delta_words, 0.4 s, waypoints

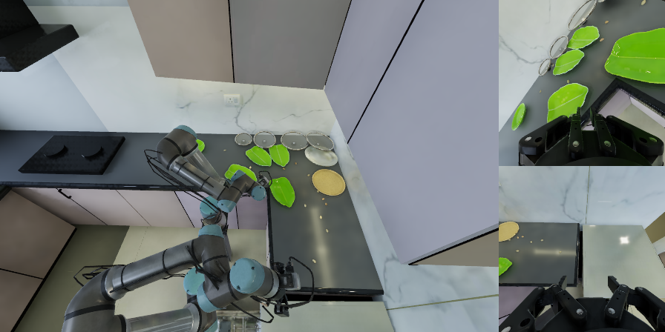R 133 809 101, 47 88 -1, -1 0 -100, 88. L 17 1060 722, -9 74 67, 61 57 -55, 23. Camera 1153, 0 77 64, 100 0 0

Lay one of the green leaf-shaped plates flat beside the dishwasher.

L left 28 down 25 away 33 tipaway 6 cw 20 tipleft 24 close 1
